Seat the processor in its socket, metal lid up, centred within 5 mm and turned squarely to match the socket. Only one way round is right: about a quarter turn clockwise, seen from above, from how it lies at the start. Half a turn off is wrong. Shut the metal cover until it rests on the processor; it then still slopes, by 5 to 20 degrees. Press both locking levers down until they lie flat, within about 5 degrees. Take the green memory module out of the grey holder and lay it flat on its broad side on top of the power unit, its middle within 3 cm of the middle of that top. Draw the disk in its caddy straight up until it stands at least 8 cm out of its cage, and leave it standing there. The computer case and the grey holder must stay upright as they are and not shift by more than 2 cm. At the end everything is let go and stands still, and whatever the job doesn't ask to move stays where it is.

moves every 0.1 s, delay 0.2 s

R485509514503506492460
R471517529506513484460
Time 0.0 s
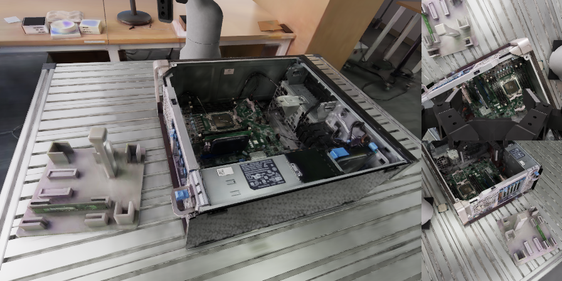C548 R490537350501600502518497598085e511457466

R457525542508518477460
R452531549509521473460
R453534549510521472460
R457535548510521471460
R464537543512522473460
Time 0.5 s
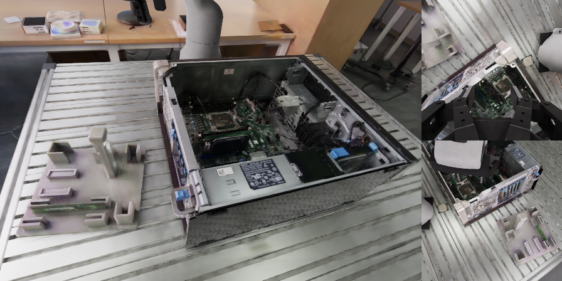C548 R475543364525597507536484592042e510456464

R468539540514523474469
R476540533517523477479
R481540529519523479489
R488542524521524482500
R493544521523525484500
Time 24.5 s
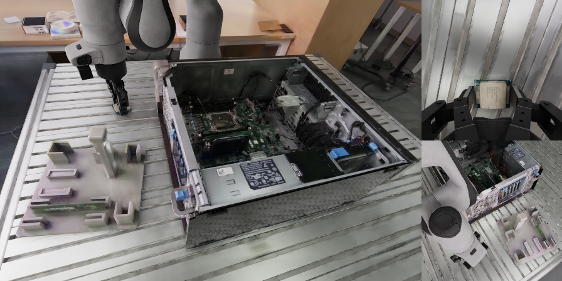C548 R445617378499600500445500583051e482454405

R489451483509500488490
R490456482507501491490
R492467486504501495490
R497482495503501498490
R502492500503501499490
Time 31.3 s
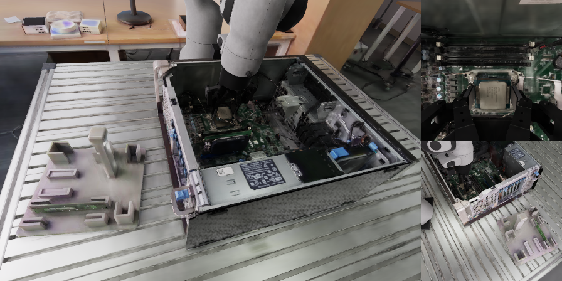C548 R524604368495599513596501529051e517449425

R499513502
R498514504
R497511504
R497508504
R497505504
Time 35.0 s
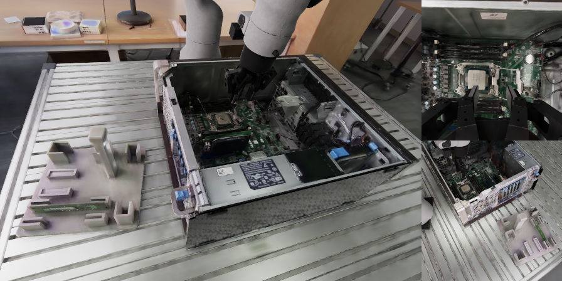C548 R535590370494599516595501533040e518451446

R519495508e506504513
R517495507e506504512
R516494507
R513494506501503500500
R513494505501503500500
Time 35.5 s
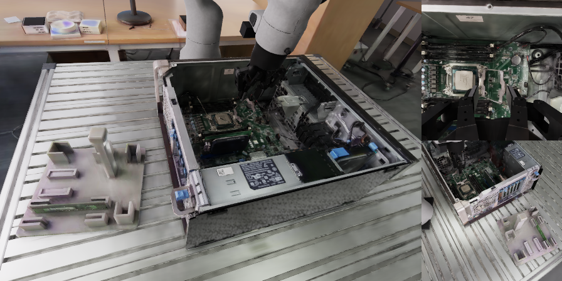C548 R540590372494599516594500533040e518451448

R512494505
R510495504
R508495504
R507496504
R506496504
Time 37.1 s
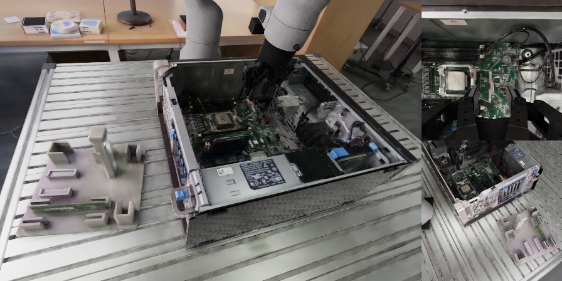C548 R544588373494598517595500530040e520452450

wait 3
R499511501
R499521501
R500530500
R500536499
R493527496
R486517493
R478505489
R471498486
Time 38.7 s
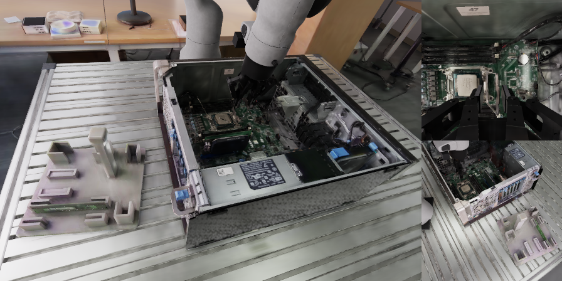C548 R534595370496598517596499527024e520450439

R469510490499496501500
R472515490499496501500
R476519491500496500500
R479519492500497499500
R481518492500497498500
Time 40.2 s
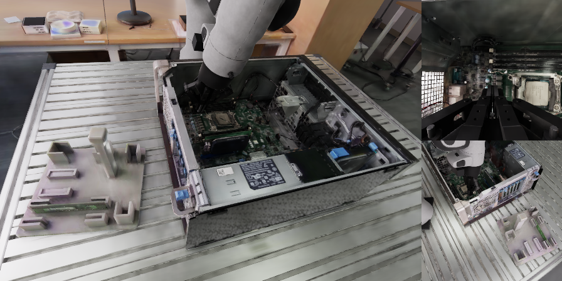C548 R504597363477595523594516531002e521449427

R482496502501498509500
R486497504500498506499
R489497505500498504499
R489498508500498503499
R490498509500498503499
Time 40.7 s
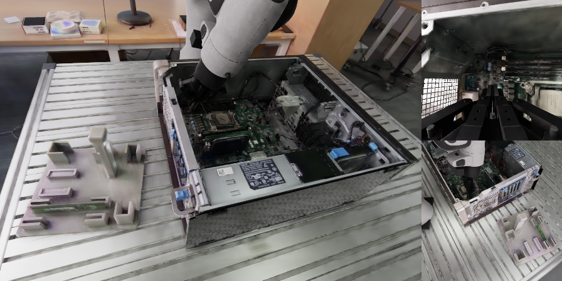C548 R500596365469592524592522532002e523450428

R491498510
R493498510
R495498508
R496498505
R497497502
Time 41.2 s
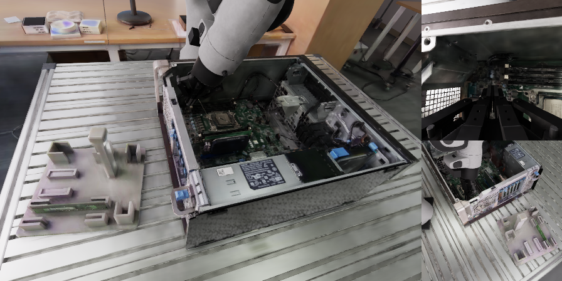C548 R498596368467591525591525532002e524450430

R497498501
R498498500
R498498500
hold
hold
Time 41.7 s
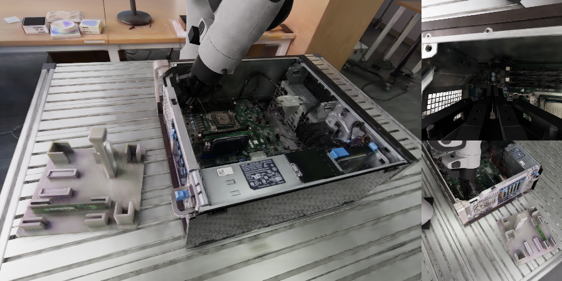C548 R498596369466591524591525532002e525450432

hold
R512498503501500495499
R524496505503501492499
R533493507505502486499
R538490509506503482499
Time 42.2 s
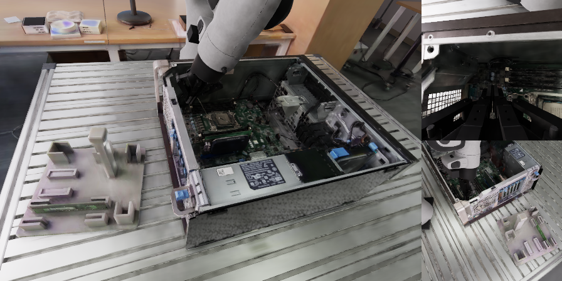C548 R499595369470592524592521533002e525450434

R541494510506503482499
R539496509505502486499
R537503509503501491499
R536508510502501496499
R533516511
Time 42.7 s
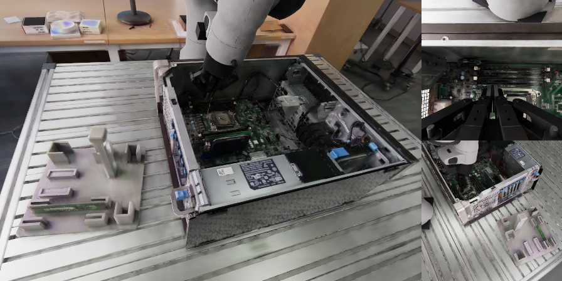C548 R514593373489595529595501531002e522450439

R528522512
R521522510
R518524508502502500499
R516523506502503500499
R515522505501503500499
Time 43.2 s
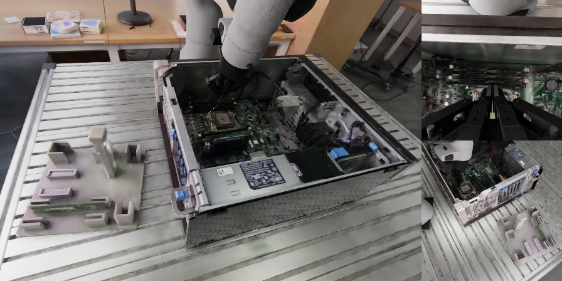C548 R522598377490595530594500533002e521450436

R513519504501503500499
R510517503
R508516502
R507516501
R506514501
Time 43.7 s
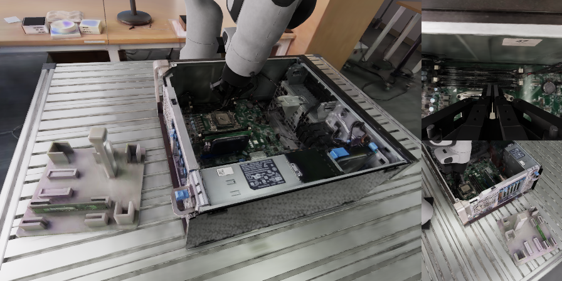C548 R525602378491595530595499532002e519449430

R504514500
R503514499
R502512498
R503510498
R503508498
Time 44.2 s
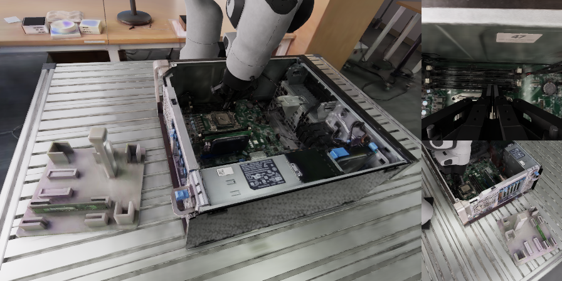C548 R525605379491595530595499532002e519449426

R503507498
R503506497
R503506497
R504505498
R505503498
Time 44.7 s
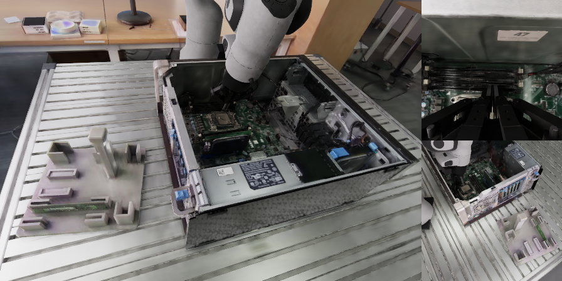C548 R525606379490595530595500532002e518449423

R504502498
R502500498
hold
hold
hold
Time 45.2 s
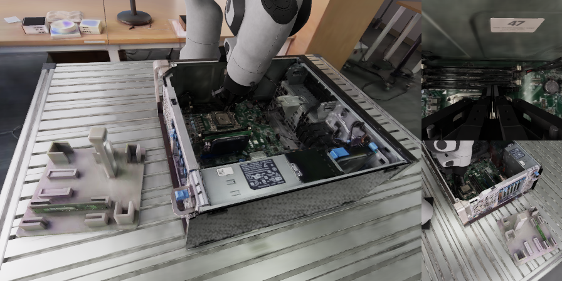C548 R526607378491595531595499530002e517449420

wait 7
R500486498
R501474495498500500499
R507462483493500498499
R513455470489499496499
R515461461486498496499
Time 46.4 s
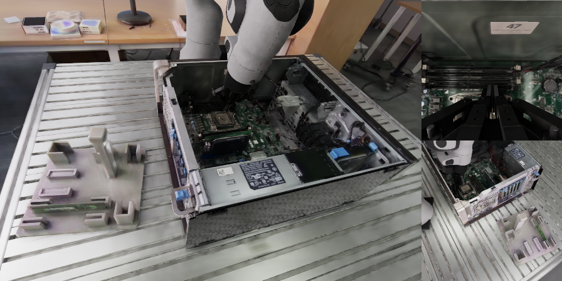C548 R526604377491595531596500529002e518449425

R516469457487498495499
R513481470491499495499
R506491476495500494499
R499497478497500494499
R490503480498500495499
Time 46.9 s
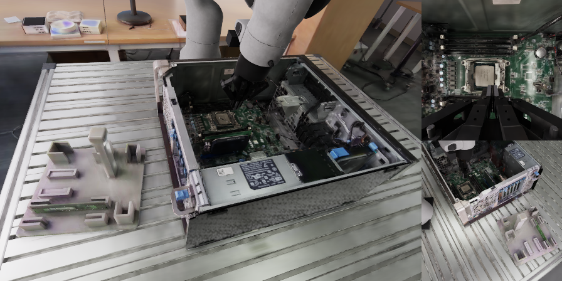C548 R530593363492599515595503530002e522450438

R483508483499500496499
R480516486501499496499
R480522489502499496499
R482528492502499496499
R486531494502499496499
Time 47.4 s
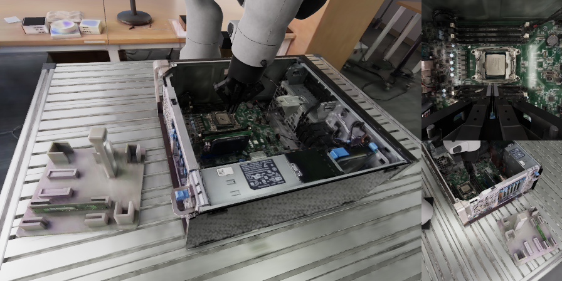C548 R524593357493599511596503529002e521450434

R491526496502498496499
R494525498502499497499
R496522498502500497499
R497520497
R499516497501501497499
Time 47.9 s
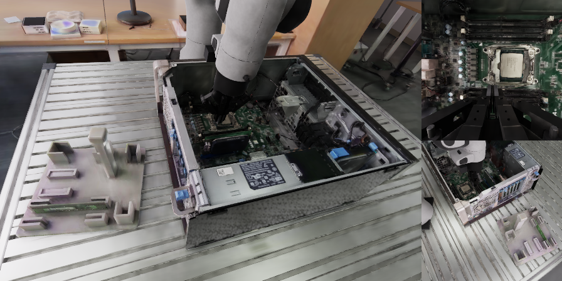C548 R518601356494599512595502531002e516449421

R501515496501501497499
R502514496
R502513495
R503514496
R503514496501501497499
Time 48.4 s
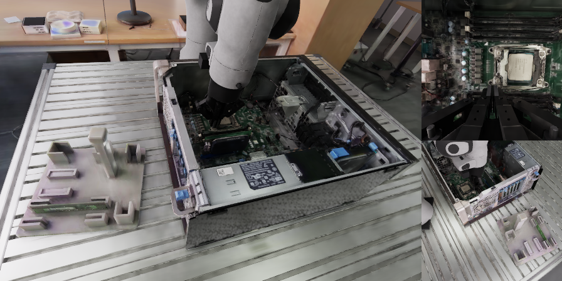C548 R516604355494599513595502532002e512449415

R504512496501501497499
R504510497501502497499
R505508497501502497499
R504506498500502497499
R503505498
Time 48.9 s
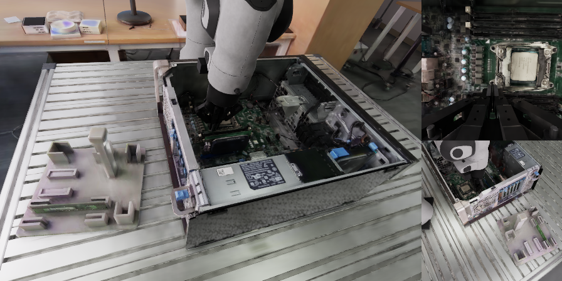C548 R516606355494599513595502532002e509450411

R503505498
R502505499
R502504500
R501502499
hold
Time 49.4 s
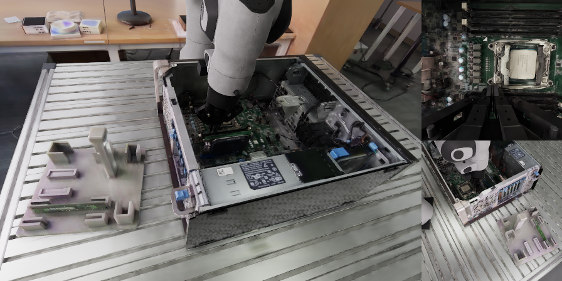C548 R517608354496599513595500530002e508450409

hold
hold
hold
hold
hold
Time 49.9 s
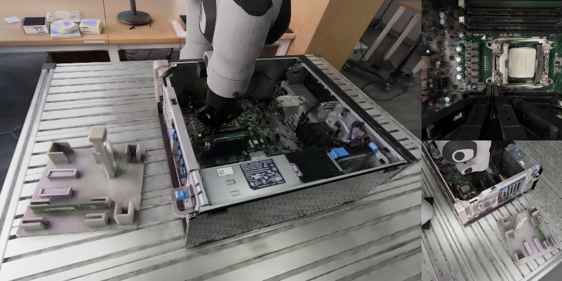C548 R517608354497599513595499530002e508450409

R499483501500498501533
R500467501501497501533
R501444499502491500530
R503425498502484501520
R502415494500477500511
R499411491499473498500
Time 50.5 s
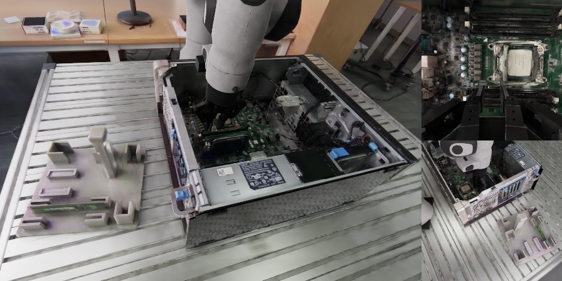C548 R517599353498599517594496534033e513449419

R494415487497468496500
R490422484497464493500
R483433478497462492500
R476442474498460492500
R467458469498463493500
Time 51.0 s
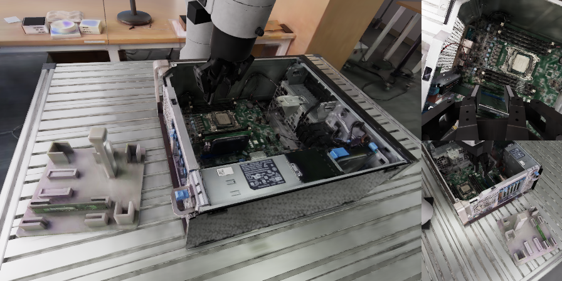C548 R512570345494599512574496567034e521450441

R463471466499465494500
R457485461500468495500
R453495456501470495500
R449502450500472495500
R447505446500472495500
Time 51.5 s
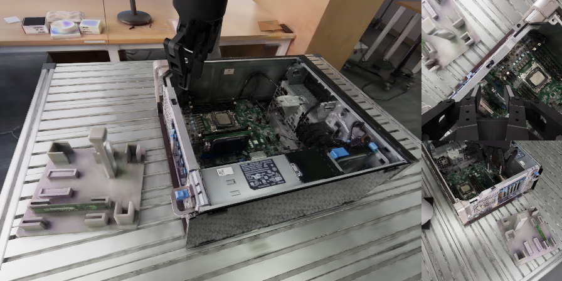C548 R495557333494600506541497591034e516449438

R446506444499472495500
R447505443499472495500
R450507444498474495500
R452509446498476496500
R454516448498478496500
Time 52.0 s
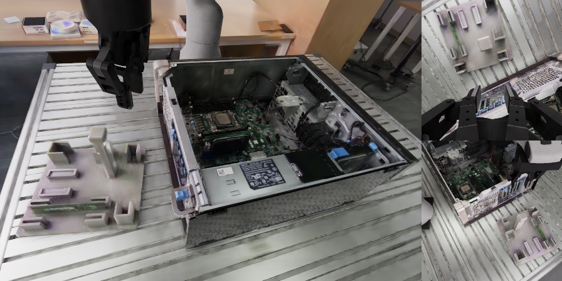C548 R471559317497600502511498599034e505448420

R455523450499480497500
R458537454499484497500
R461548458499488497500
R467558464500492498500
R473562468500494498500
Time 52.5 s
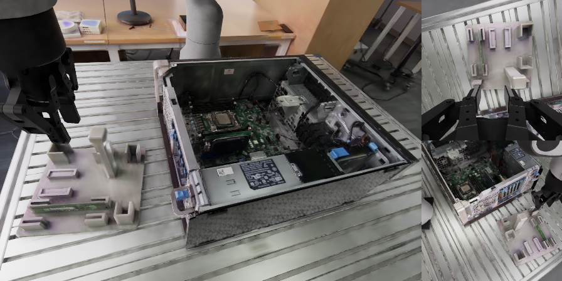C548 R452568303499600500492500600034e492453402

R485560474499496498500
R495556479499496498500
R502553484499496499500
R505550487499496499500
R505544488498497499500
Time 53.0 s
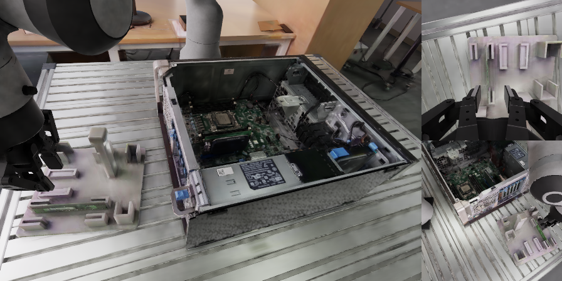C548 R443592298500600502490498599034e481463387

R505540488e495521475
R505531488e498518479
R505525488
R507513487
R508504486
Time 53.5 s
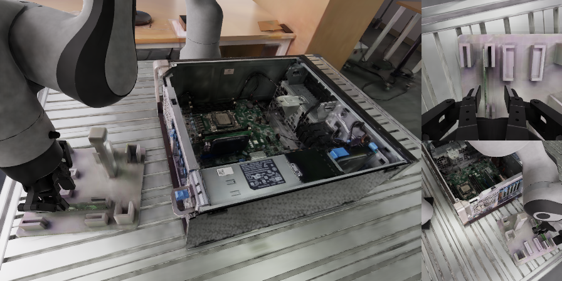C548 R443609298500600502489498599034e476470380

R507498487
R507495487
R507494488
R508495489
R508496491
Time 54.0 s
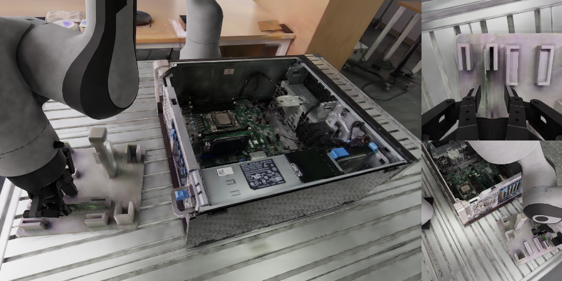C548 R443611297500600501489499599034e476472378

R506497494
R503499498
hold
R499500502
hold
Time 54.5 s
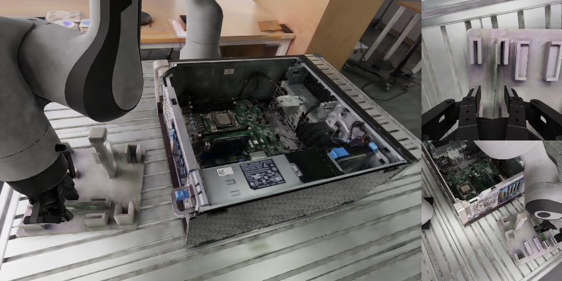C548 R445610294500600500487500599034e477472377

hold
hold
hold
R501500501500500500466
R501500501500500500466
R501500501500500500469
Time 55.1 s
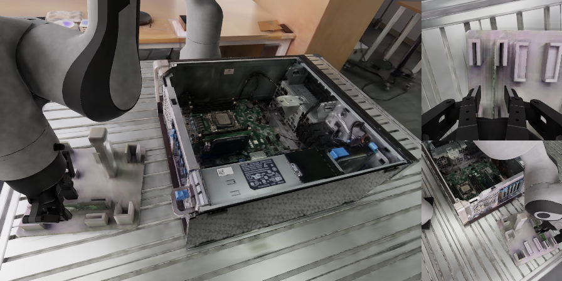C548 R445610295501600500487500599031e477472377

R501500501500500500479
R501500501500500500489
hold
hold
hold
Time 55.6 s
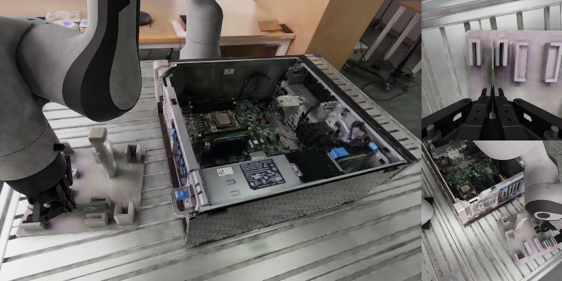C548 R445610295501600500487500599002e477471378

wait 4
R501490501
R501481501
R501463501
R500447502
R500453504
R500465505
R501481507
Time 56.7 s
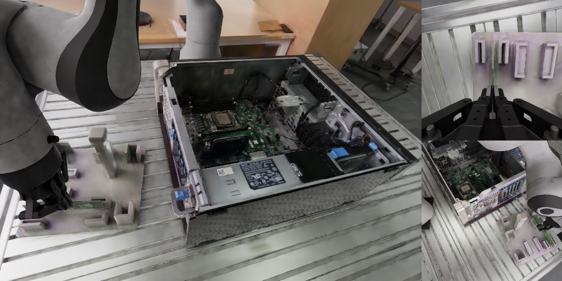C548 R444599293499600499487501599002e479468380

R501493507
R501497506
R500497505
R500496503
R500495501
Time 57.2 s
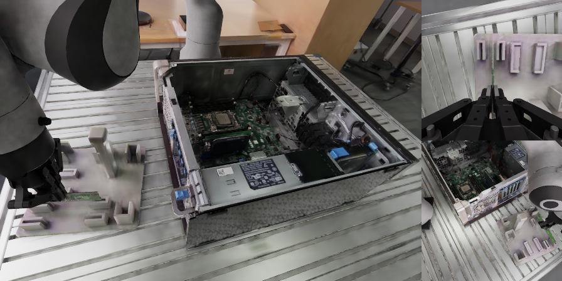C548 R445597294500600499487501599002e480466383

R500495500
R500497499
hold
hold
hold
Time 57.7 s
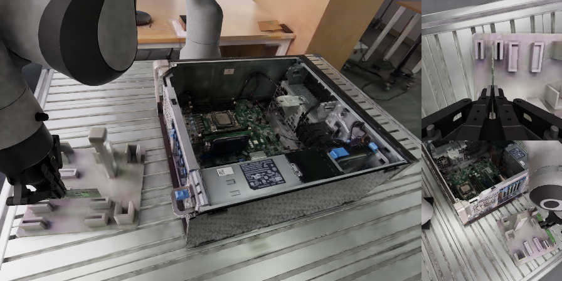C548 R445596295501600500487500599002e481465384

hold
R502478497
R504455495
R506433492
R507419490
R511418491
R515424493
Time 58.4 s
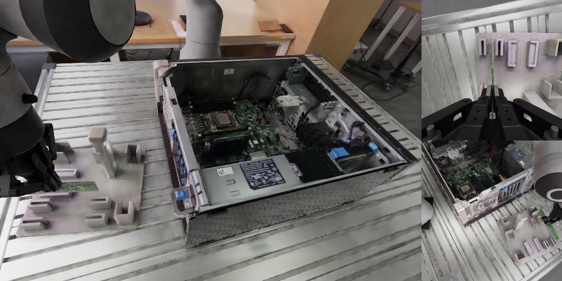C548 R446582293501600500487500599002e484461389

R525439495498499500498
R533451495496498500498
R541469497495498500498
R546481500495497499498
R545490503495498499498
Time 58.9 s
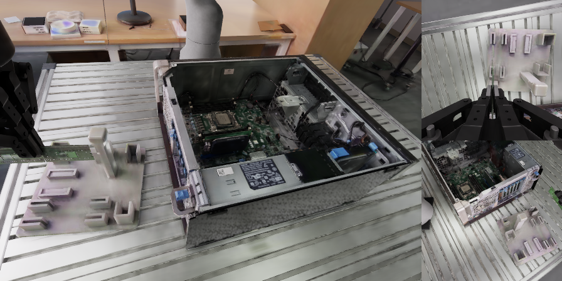C548 R455558290502600496484504599002e491454399

R545496505494498500498
R545498504493498500498
R547500504492498500498
R535500503493499501498
R535500503493499501498
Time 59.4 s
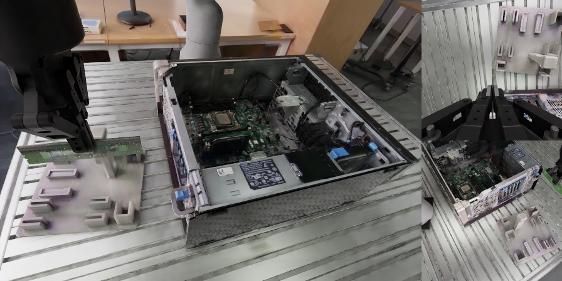C548 R473555291505600491479510597002e497451405

R537499503493499500498
R543499503492499500498
R535499502493500500498
R537499503493500500498
R538499503492500500498
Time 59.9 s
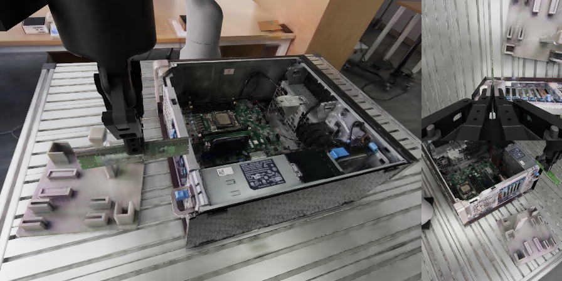C548 R488555291507599485474516595002e502450410

R543499502491500500498
R534500502493500500498
R536502504492501500498
R537505504491501499498
R538506504491502498498
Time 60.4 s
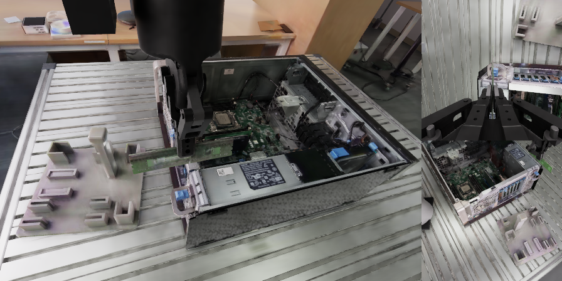C548 R502555292508597479470523593002e506449414

R541511507490502498498
R542513509488502498498
R534512508490503498498
R531513510490503498498
R527512508490503498498
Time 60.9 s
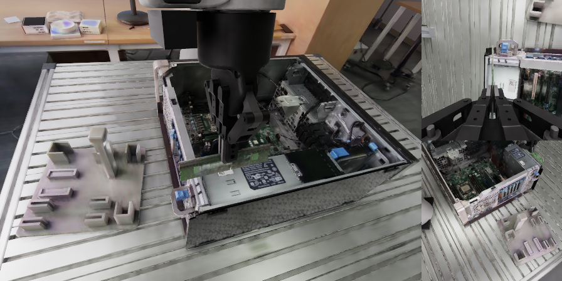C548 R517560294512594468469534589002e508449416

R524511507491503498498
R521510506492502498498
R516510504494502499498
R511510501495501499498
R508511499495501500498
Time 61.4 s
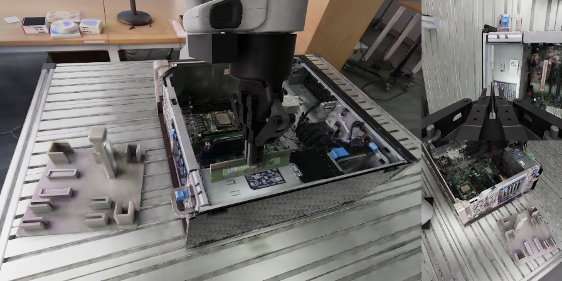C548 R526564297514591461472542587002e510449417

R506509497496501499498
R505511496497500500498
R504511496
R504512495
R504513495
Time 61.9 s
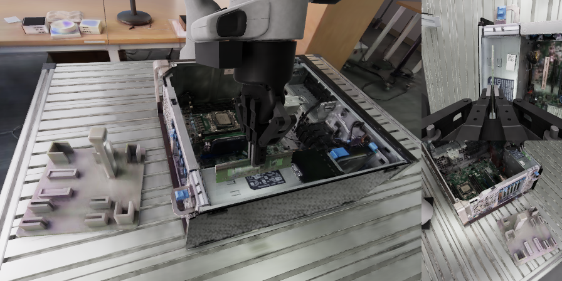C548 R527567298513590459473544586002e510449416

R504510495
R504508495
R504505495
R505503494
R505502495
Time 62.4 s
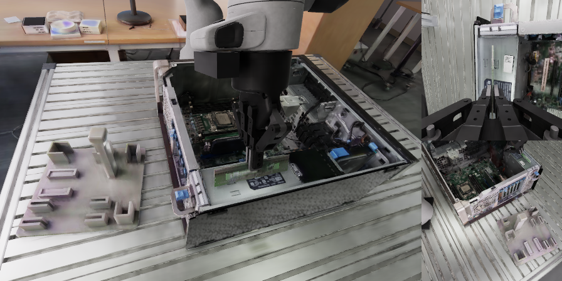C548 R527570298513590459472543586002e510449414

R505502495
R504503496
R502503497
R500502497
R499500498
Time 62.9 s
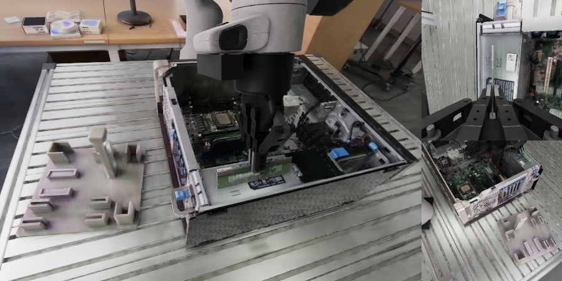C548 R528570298514589457472545585002e510449413

hold
hold
hold
hold
R500500499500500499540
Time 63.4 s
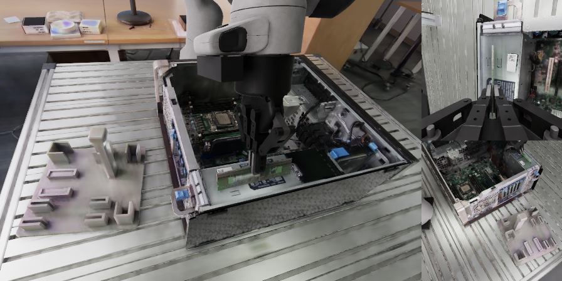C548 R528570297513589457472545585002e510449412

R501500499500500499540
R501500499500500500540
R501499499500500500535
R500498499500500500526
R500498500500500500516
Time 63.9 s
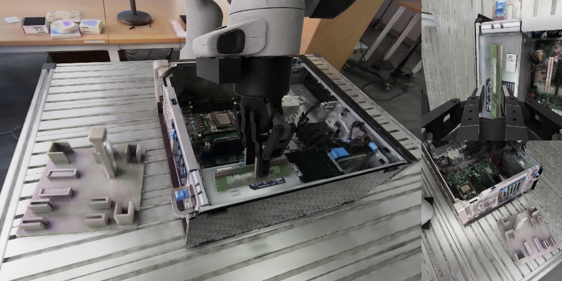C548 R528571297514589457474545585034e510449412

R500499500500500500507
hold
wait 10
R502487503501500501492
R505475506501500501492
R518473510503500501494
